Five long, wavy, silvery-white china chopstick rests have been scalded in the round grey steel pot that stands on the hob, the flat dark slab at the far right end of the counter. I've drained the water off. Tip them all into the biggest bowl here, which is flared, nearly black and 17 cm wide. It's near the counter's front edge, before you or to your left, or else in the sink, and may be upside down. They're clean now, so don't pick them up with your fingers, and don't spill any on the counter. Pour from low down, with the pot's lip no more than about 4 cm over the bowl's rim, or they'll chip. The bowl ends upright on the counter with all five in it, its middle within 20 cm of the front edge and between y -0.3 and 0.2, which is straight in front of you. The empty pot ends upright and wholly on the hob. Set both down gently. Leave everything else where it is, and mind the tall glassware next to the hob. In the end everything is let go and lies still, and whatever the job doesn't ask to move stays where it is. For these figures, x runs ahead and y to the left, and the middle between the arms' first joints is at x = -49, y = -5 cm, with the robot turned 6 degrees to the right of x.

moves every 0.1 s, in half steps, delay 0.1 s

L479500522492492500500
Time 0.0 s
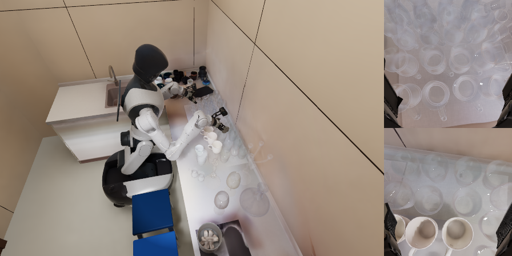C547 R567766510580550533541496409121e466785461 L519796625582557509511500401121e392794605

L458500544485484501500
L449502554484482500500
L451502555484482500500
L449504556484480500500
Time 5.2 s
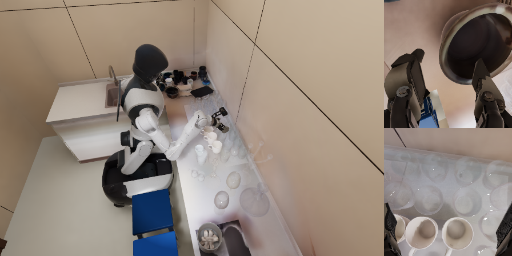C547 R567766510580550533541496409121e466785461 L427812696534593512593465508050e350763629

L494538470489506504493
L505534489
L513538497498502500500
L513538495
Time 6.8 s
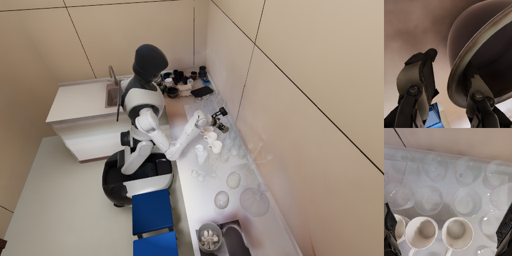C547 R567766510580550533541496409121e466785461 L431830691534594503594465508017e351763630

L500502498500500500492
L500502498500500500493
L500502498500500500493
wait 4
R478504479496500509488 L496488489498502502493
R456506459492500517488 L495476478
R450502446492502519493 L493466478500504500493
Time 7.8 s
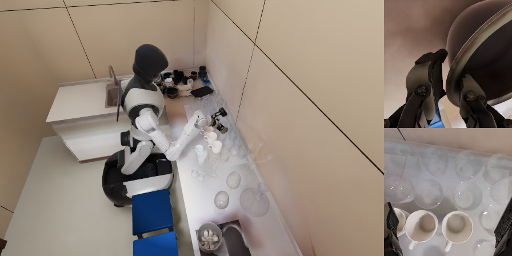C547 R564767508577555533541497409114e466784458 L430829689534594502594466508007e350763629

R467502464495502513500e501454410 L496472489
R470502452488502510489 L500478480502508498493
R454504449488500516489 L506478464500512498493
R451504442488500518493e487408393 L509478459500514500493
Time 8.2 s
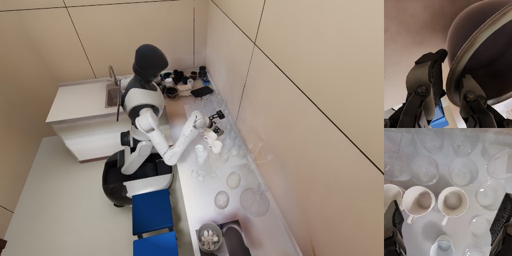C547 R555769501569565531542499409104e466775442 L430825684534594501594466503007e348761628

R454502439486502517488e481408408 L513482458502516500493
R453504436486502517489 L519486451502520498493
R454502441486502515493 L519492449500522498493
R453504445488502518488e469422444 L519494449500522500493e494480509
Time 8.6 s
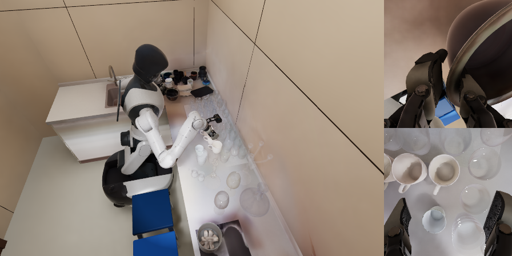C547 R545770490559576526542498409090e462759425 L433822674534594497594466491007e346759627

R451506444487502520489e467420448 L522496447500524500493e495478515
R454502441488502518493 L522496447500526500493
R454502441490502516487 L524496448500524500493
R454506441490504516488 L526496446500526500493
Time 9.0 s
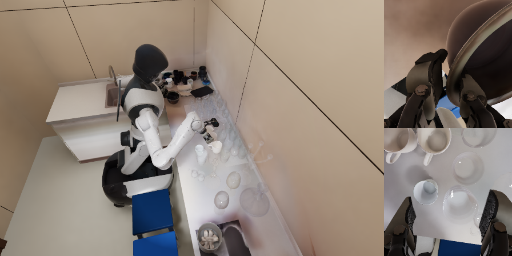C547 R534772480548585521542499409077e455744416 L438822663533594491591466476007e345756629

R454508439488504516493e446398466 L527496444500528498493
R457508437491506512487e430344472 L524496446502526498493
R462506422488510510488 L526496446502526500493
R463508418486512509493 L526496448500526500493
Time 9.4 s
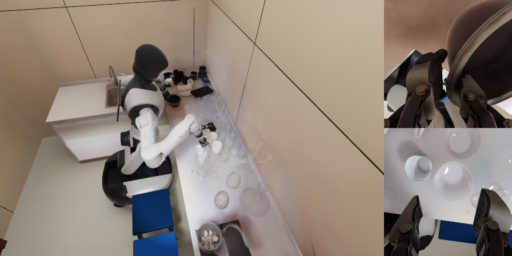C547 R525773470539590517540500408061e444724410 L444822651531594485585466460007e347755632

R472506424491514504487e435412508 L528496449500526498493
R478502423494516499488 L530496449500528498493
R478502422494516499492 L530496449500528498493
R482502424497518495493 L529496451500526500493
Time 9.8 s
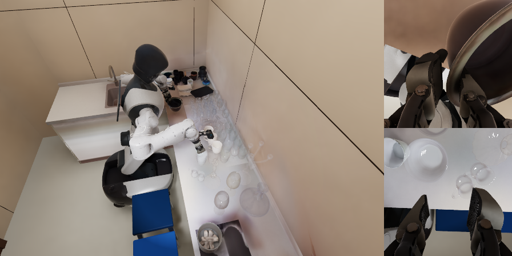C547 R520775456538592509531496405047e431706411 L449823640528594480576466445007e351754639

R486502423497520493494 L529496451500526500493
R486502425497518493500 L530494455500524498493
R487502428498518491500 L528494455500524498493
R490504426498522491500 L529496453500526498493
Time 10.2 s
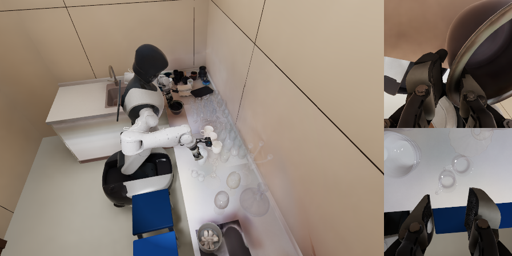C547 R517775441543590503519494402041e420699413 L455823630523594475566466433007e358753646

R489504428500520492500 L529496453500526498493
R490504426500520492500 L529496453500524498493
R488502424498522491500 L529494451500524498493
R489502428500520492500 L529494453500524498493
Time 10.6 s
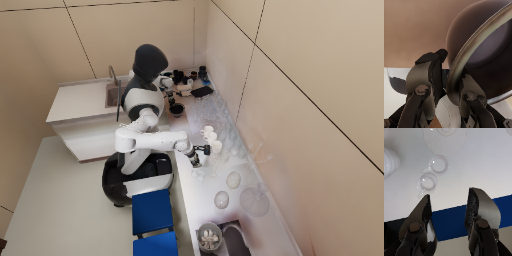C547 R516776426549587495505492400041e413697416 L460823619519594471553466422007e368753653

R489504428500520490500e471508504 L531496452500524498493
R490504424498520489500e473510502 L532496448500524498493
R491504428500520492500 L530494449500522498493
R493506429500522492500 L531494445500520498493
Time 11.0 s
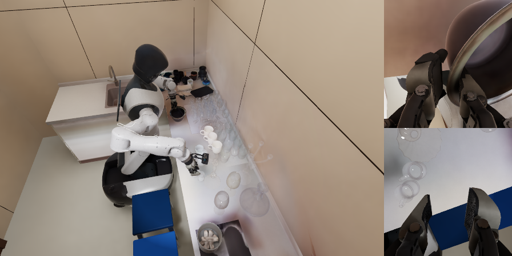C547 R514777411554583488490492401041e407698417 L465823608514594468539465415007e380755658

R496508427498522491500 L532496437500520498493
R493508429498522491500 L533494436500520498493
R495510431498522491500 L533492434498520498493
R496512434497522493500 L533494434498520498493e578522491
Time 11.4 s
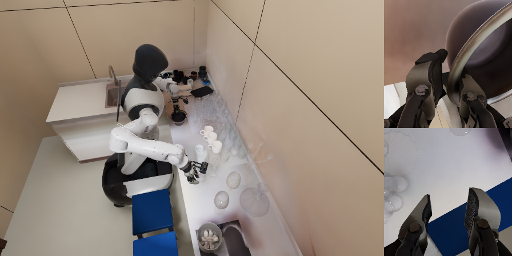C547 R512778396557580478475492404041e406699417 L471823595509594467527466410007e394762657

R499514438499522494500 L531494435498518498493e578514491
R503514439499522494500 L530494437500518498493
R503516439497522495500 L531494433500518500493
R504516444497522495500 L529494435498516500493
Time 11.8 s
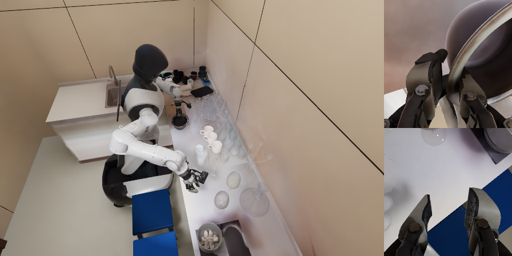C547 R512781383556576468459492409041e407702415 L476823581505594466515466407007e409767654

R505518440497524493500 L530500439498516498493e570504479
R506520434497526493500 L528506439500516498493e570498479
R505520440497524495500 L524506446500514498493
R507520440497524493500 L520508457500510498493
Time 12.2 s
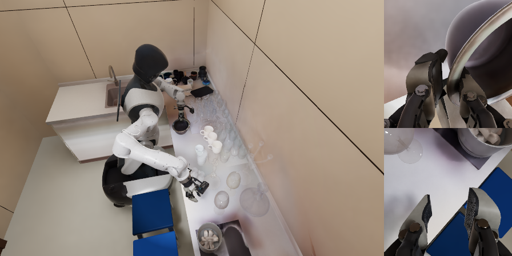C547 R512784369552573456443491418041e411706413 L481824568501594466504466406007e422769648

R506520434497526493500 L516514467
R506520438497524495500 L513514470500504500493e531494488
R507518440497524493500 L509514479e523490497
R508520436497526493500 L508514492
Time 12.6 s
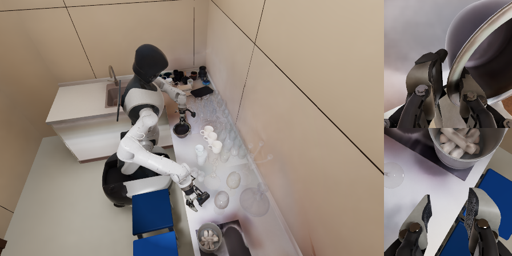C547 R512787356546569445428492431041e416711410 L484828561500594466500466406007e429770644

R507520432497526493500 L503510495
R508522434497526493500 L501506496
R506520438497524495500 L500508500
R508518446497520495500 L500506500498500500533
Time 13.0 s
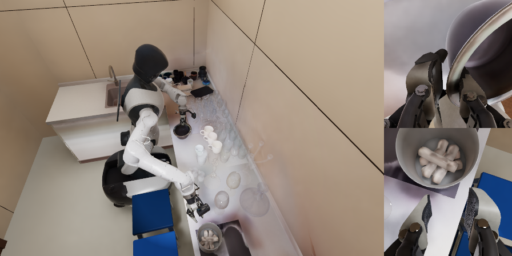C547 R513791341538566435416495446041e423717408 L484829559500594466499466406007e430770644

R506514452497520495500 L500502500500500500533e507488508
R505514460499516496500 L500500502500500502525e510486508
R505508479498508498500 L505500507500500500506
R504506482498506498500 L503500505
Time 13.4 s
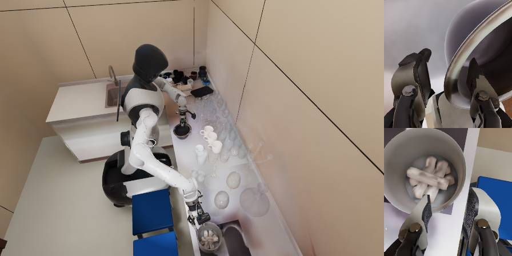C547 R513793332531564429410496457041e430722408 L484830559500594465499465406039e431769644

R504506480500508498500
R502506480500508498500
R503506484498508498500
R503506486498506498500
